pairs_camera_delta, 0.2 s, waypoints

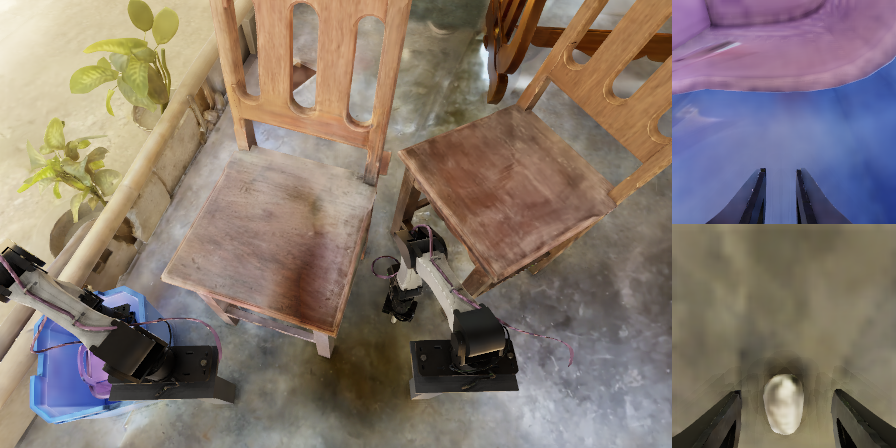R 211 311 1364, 0 50 86, 93 32 -18, 47. L -591 316 1155, 14 48 87, -25 -83 50, 15. Camera 1367, 0 -47 -88

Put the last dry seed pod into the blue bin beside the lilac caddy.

R: position x=+0 y=+2 z=+0 rotation rx=-0.4 ry=-0.2 rz=+0.1 grip=-1 | L: position x=-16 y=-29 z=-43 rotation rx=+0.9 ry=-2.5 rz=+0.7 grip=+1
